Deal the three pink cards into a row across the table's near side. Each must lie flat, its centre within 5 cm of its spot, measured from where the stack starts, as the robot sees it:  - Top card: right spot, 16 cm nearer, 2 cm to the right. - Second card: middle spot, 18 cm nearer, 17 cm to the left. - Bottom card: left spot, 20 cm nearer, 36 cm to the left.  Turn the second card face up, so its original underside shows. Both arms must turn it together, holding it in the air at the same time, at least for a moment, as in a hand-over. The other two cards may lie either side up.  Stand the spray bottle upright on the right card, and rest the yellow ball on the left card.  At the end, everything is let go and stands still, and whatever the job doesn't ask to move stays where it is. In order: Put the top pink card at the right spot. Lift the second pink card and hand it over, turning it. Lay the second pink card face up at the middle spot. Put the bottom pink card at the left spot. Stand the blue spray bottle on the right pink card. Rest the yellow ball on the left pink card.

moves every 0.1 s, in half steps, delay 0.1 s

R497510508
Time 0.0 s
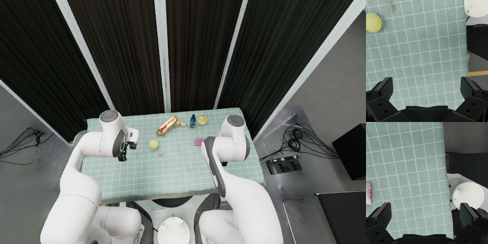C557 R551745354501600497496497400085e548657239 L427743360498600500495499400085e424657242

R493518518
R485538535
R479550547500498500500
R483542541
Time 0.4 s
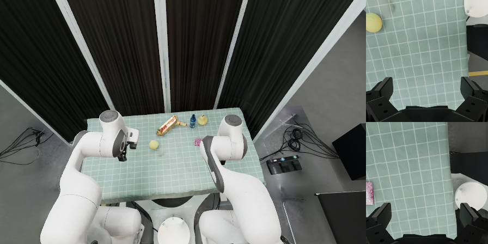C557 R549750359501600497496497400085e548654244 L427743360498600500495499400085e424657242

R483540541502500500485
R483540543502500500485
R478554551500498500488
R485540535
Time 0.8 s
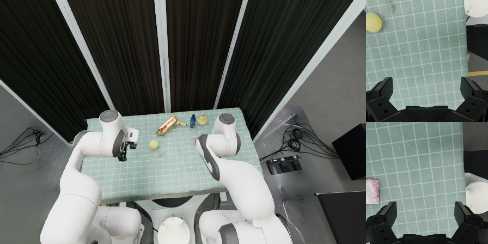C557 R546759367501600498497498400071e548651257 L427743360498600500495499400085e424657242

R487532535
R483534537502498502500
R476554550
R485542539
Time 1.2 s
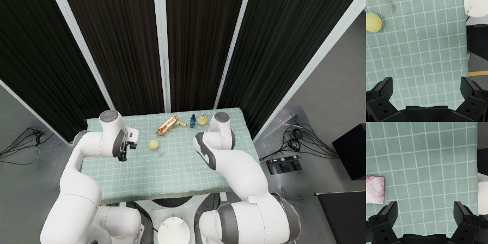C557 R542768375500600498499498400070e548649270 L427743360498600500495499400085e424657242

R487532537
R483534539
R478554549502498498500
R485544537
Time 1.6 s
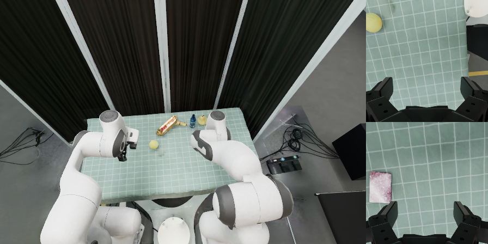C557 R539776383500600498499498400070e547650283 L427743360498600500495499400085e424657242

R489532535
R485534539
R480554553500498500500
R485544537
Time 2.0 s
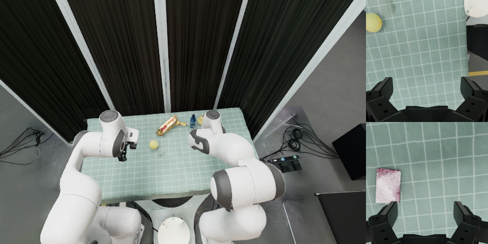C557 R536784390500600499500499400070e547652295 L427743360498600500495499400085e424657242

R489534535
R485534539
R480552549502498500500
R485544537
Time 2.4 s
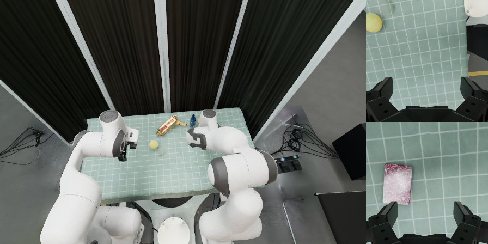C557 R533793398500600499501499400070e546656307 L427743360498600500495499400085e424657242

R492528527
R490520525
R488528527
R492528524
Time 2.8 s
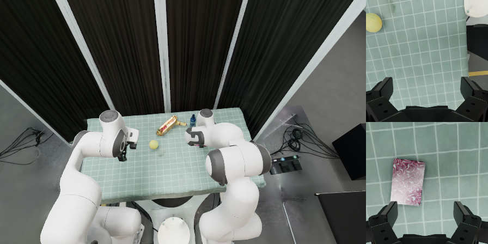C557 R531799404500600500501500400070e546661316 L427743360498600500495499400085e424657242

R497516518
R497510514
R495512512
R495514512
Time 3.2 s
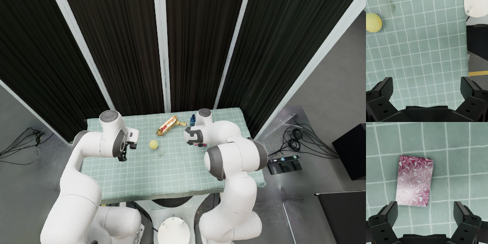C557 R530803407500600500501500400070e545664320 L427743360498600500495499400085e424657242

R497512514500498500500
R497512514
R497508510
R498506504
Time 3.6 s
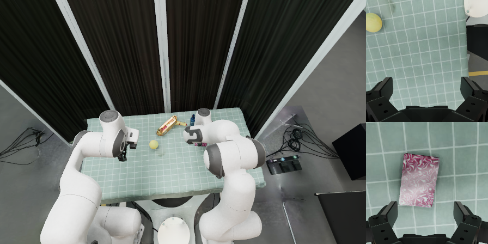C557 R529805409499600500502500400070e545666323 L427743360498600500495499400085e424657242

hold
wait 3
R502506502500502498500
R504512504500504498500
R507528511500510500500
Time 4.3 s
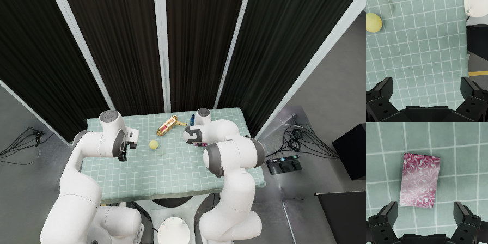C557 R529806409500600500501500400070e545667324 L427743360498600500495499400085e424657242

R511538513500514500500
R507528511500510500500
R504522506500506500500
R502516506500506500500
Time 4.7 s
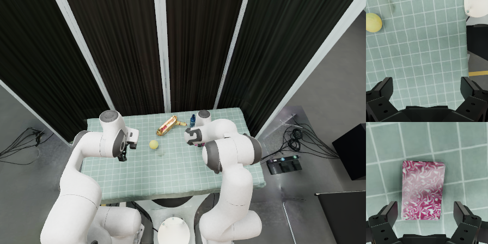C557 R531812411500600500494500400070e545670328 L427743360498600500495499400085e424657242

R506524506500508500500
R504520506
R500514504
R498510502
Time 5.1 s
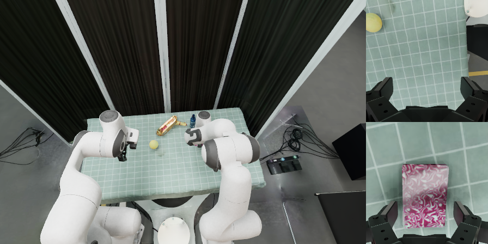C557 R531816412500600500490500401070e544673331 L427743360498600500495499400085e424657242

R500516502500502502500
R500516502
R500512502
R500508502
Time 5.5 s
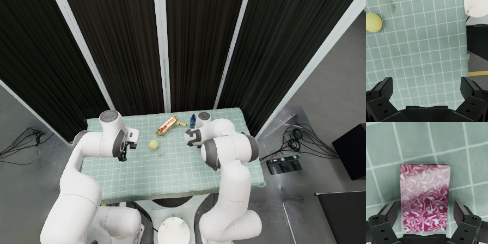C557 R531819412500600500489500401070e544674332 L427743360498600500495499400085e424657242

R500508502
R500508502
R500508502
R500508502
R500508502
R500508502
R500508502
R500508502
R500508502
R500508502
R500508502
R500508502
R500508502
R500498502
R500488502500502500500
R500486502
R500486500
R500494498
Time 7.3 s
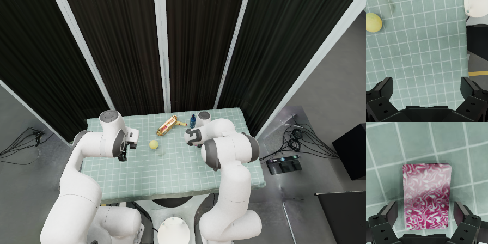C557 R531817413500600500488500401070e544673331 L427743360498600500495499400085e424657242

hold
hold
hold
R500500498500500500472
R500500498500500500472
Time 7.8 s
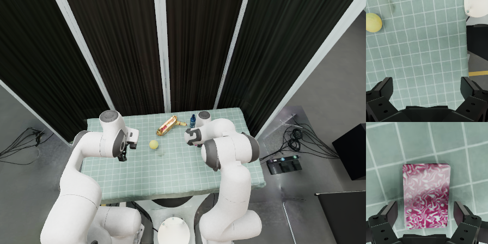C557 R531817413500600500488500401068e544673331 L427743360498600500495499400085e424657242

R500500498500500500475
R500500500500500500485
R500502498500500500490
R500500502500500500490
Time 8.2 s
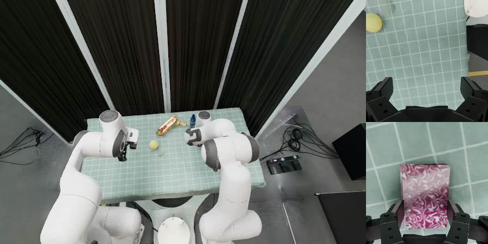C557 R531817412500600500488500401052e544673331 L427743360498600500495499400085e424657242

R500494502500500500465
R500486502500500500465
R500468500500500500460
R500454500500500500460
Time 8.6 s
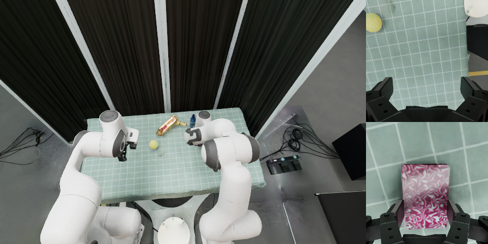C557 R531815412500600500488500401052e544672330 L427743360498600500495499400085e424657242

R498460498500500500460
R498474500
R498494500
hold
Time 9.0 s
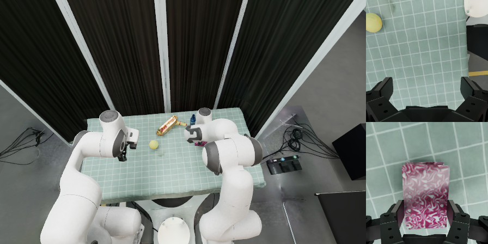C557 R531808412500600500488500401052e544668326 L427743360498600500495499400085e424657242

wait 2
R503498486
R506498470
R510498445
R513500433
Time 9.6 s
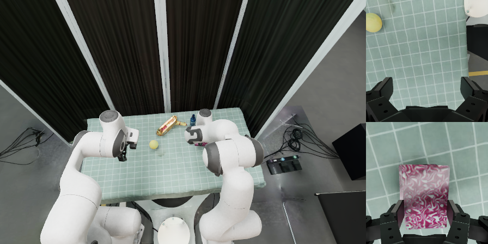C557 R532808408501600499488499401052e545667324 L427743360498600500495499400085e424657242

R513500435
R513500437
R513498435
R513500429
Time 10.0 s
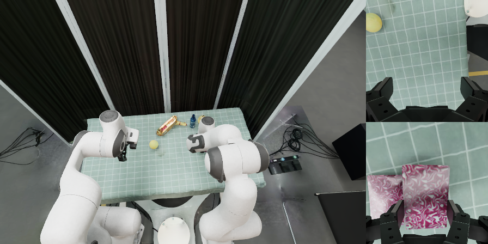C557 R535808395501600499488499401052e546662317 L427743360498600500495499400085e424657242

R513504429
R513508435
R512510443
R506504470
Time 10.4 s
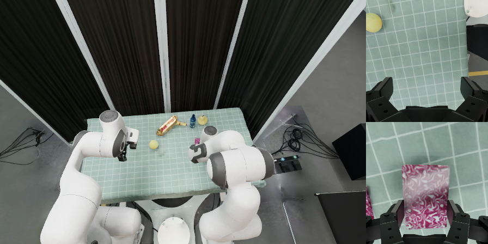C557 R537809381500600499488499401052e546658311 L427743360498600500495499400085e424657242

R503510480
R503516484
R504522476
R505518482
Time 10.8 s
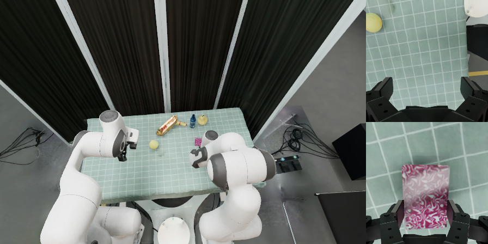C557 R538811376500600499488499401052e547657309 L427743360498600500495499400085e424657242

R503510490
R502510496
R502514498
R502518496
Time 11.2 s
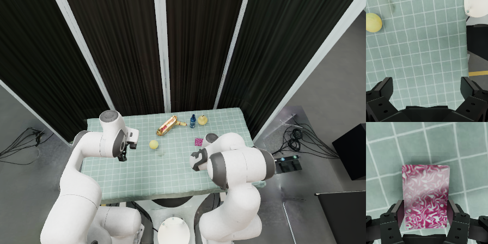C557 R539814373500600500488500401052e547658311 L427743360498600500495499400085e424657242

R502516496
R500512498
R500508502
R500506502500500500518
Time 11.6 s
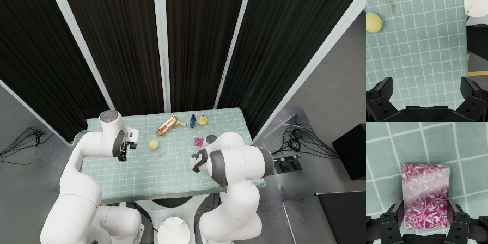C557 R539816373500600500488500401052e547659313 L427743360498600500495499400085e424657242

R500504502500500500518
R500502502500500500518
R500502502500500500512
hold
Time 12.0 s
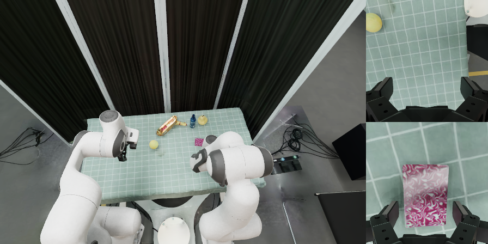C557 R539817373500600500488500401069e547660313 L427743360498600500495499400085e424657242

hold
hold
hold
hold
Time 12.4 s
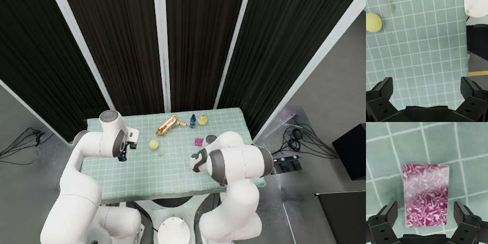C557 R539817373500600499488499401070e547660313 L427743360498600500495499400085e424657242

hold
R500490504
R499480508
R494468530
R491464547
R485478565
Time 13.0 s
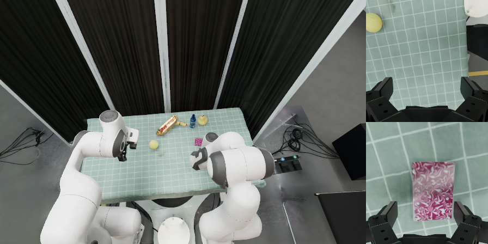C557 R538813377500600500488500401070e547659312 L427743360498600500495499400085e424657242

R485492569
R485504563
R485504563
R485500565
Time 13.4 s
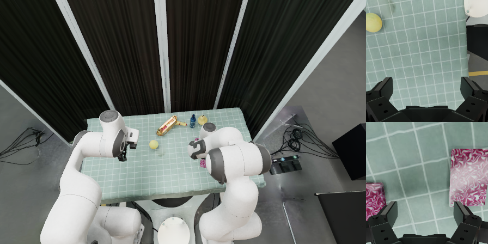C557 R536811391500600500488500401070e546662317 L427743360498600500495499400085e424657242

R485500567
R488508561
R490512549
R491512539
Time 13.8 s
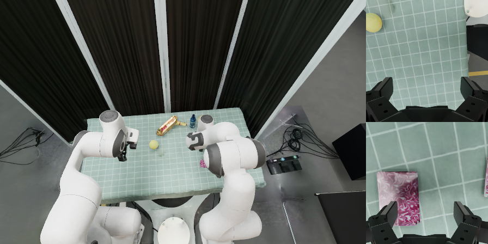C557 R533812403500600500488500401070e545666323 L427743360498600500495499400085e424657242

R492508531
R495502518
R499506514
R499510512
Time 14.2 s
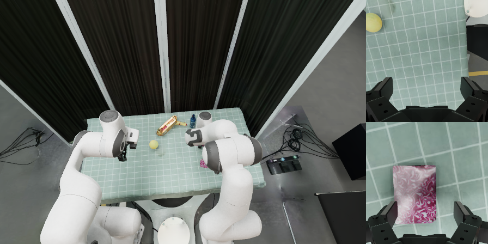C557 R532813409500600500488500401070e545670328 L427743360498600500495499400085e424657242

R497514514
R497512512
R497508510
R499506510
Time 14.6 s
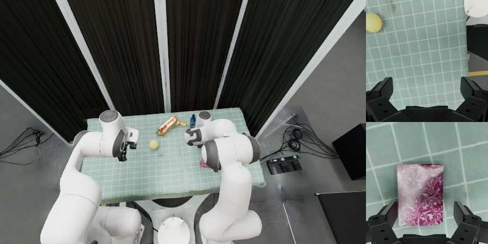C557 R531816411500600499488499401070e544672330 L427743360498600500495499400085e424657242

R500508506
R500508502
R500504500
hold
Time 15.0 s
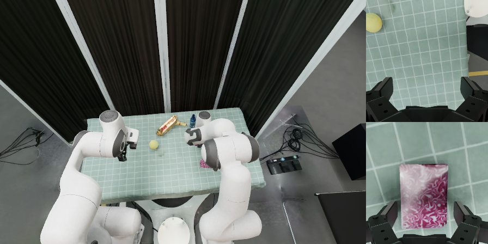C557 R531817412500600499488499401070e544673331 L427743360498600500495499400085e424657242

hold
hold
hold
hold
hold
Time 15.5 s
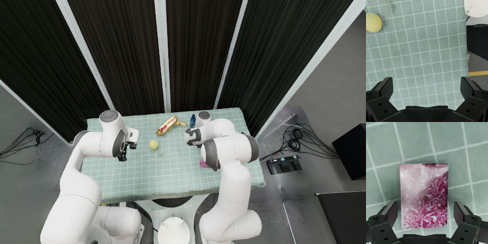C557 R531817412500600499488499401070e544673331 L427743360498600500495499400085e424657242

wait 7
R502500500500498500472
R502500500500498500472
R502500500500500500475
R500500500500500500485
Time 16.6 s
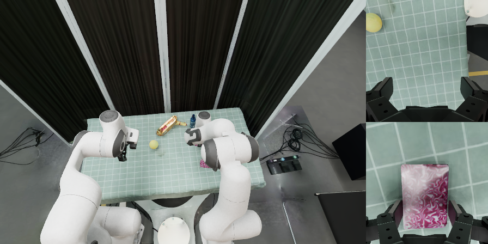C557 R532817412500600500489500401054e544673331 L427743360498600500495499400085e424657242

R500502498500500500490
R500502500500500500490
R500494500500500500465
R500488500500500500465
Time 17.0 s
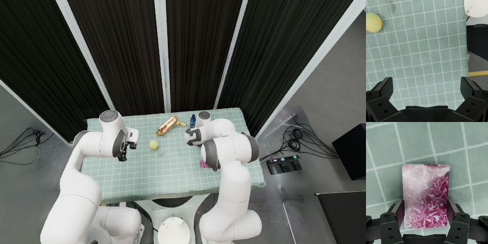C557 R532817412500600500488500401052e544673331 L427743360498600500495499400085e424657242

R500470500500500500460
R498456500500500500460
R498460498500500502460
R498474498
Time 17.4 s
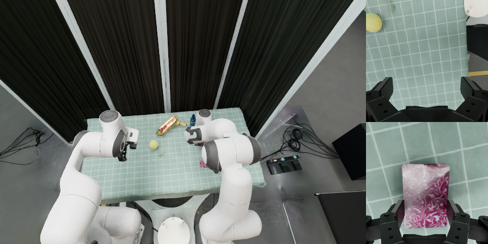C557 R532811413501600500488500401052e544670328 L427743360498600500495499400085e424657242

R498494498
hold
hold
hold
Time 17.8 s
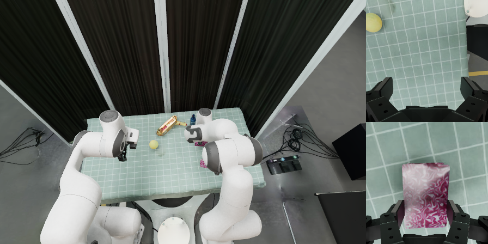C557 R532809412500600500488500401052e544669326 L427743360498600500495499400085e424657242

hold
hold
R496496498500500504490 L504502502500500496500
R490492495499500508490 L510506505501500492500
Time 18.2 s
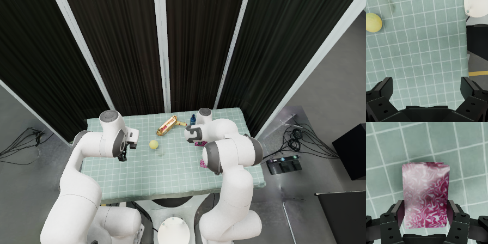C557 R531809412499600500488500401052e545668326 L427743360498600500495499400085e423657242

R481480487501498518490 L521514510499500480500
R473472480502496528490 L531520512500498472500
R468464474501496536490 L539524519501498464500
R464464471501498538490 L541526519501498462500
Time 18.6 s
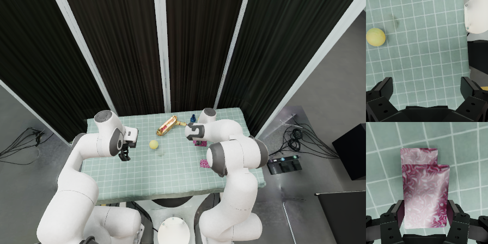C557 R527804410485599500490498401052e549666323 L432745362514599500496500400085e421656245

R458462471501496540490 L545528519501498460500
R458460471501496540490 L543528521501498460500
R460460473501496540490 L545524519503498460500
R462460473501496540490 L543524519501498460500
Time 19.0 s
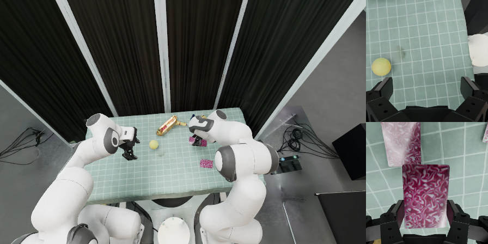C557 R519796404458591499493496400052e554662317 L441751365541591500498501400085e416654252

R460460473501498540490 L543526519501498462500
R462460471501498538490 L543526521501498462500
R462460473503496538490 L542526523503498460500
R462460471501496538490 L542524523503498460500
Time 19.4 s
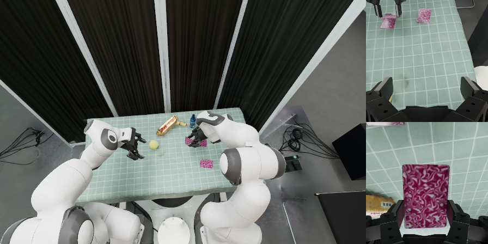C557 R510788398434575499497496400052e558660313 L450756369565576502501502400085e412652262

R462460473501498540490 L542524523501498460500
R464460473501498538490 L544522523501498460500
R464460471501498538490 L542522523501498460500
R464462471501496538490 L539524521501498460500
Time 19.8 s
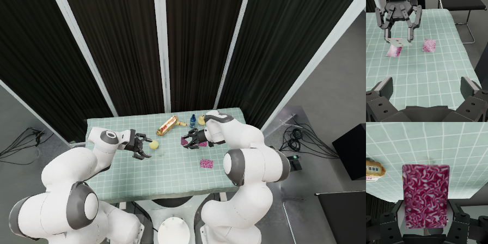C557 R502779393415553497501496400052e561660312 L459760373584555503503502400085e413650279

R464462473501496538490 L541524521501498460500
R464464475501498538490 L540526523503498462500
R462462473501498538490 L542526523503498462500
R464460471501498538490 L540522523501498460500
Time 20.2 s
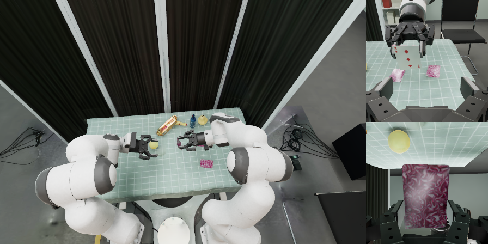C557 R494770387404527495504498400052e564661313 L467765376596529505505501400085e422653300

R470466476500496534490 L541522521501498464500
R473472480500498530490 L541520519500498468500
R481482489501498520490 L543512515502498478500
R488490493499500512490 L539506511501500486500
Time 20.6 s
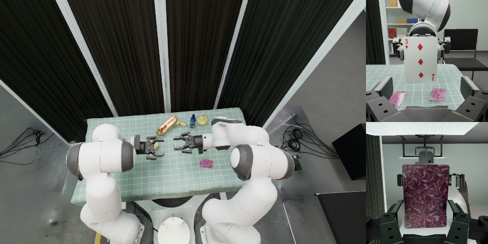C557 R488763382400504493507500400052e568664316 L476769380600505506507500400085e432661320

R494496498500500506490 L531504508500500494500
R496498498 L524500506
L520502503
L518502501
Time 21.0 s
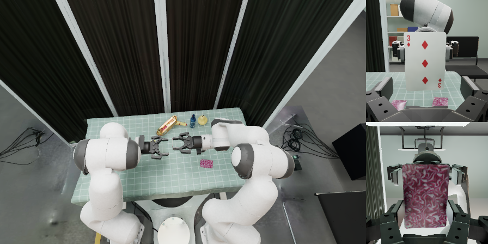C557 R487761382400499493507500400052e569665318 L482770381600500507507500400085e434664324

L518500501
L516500501
L516500501
L516500501
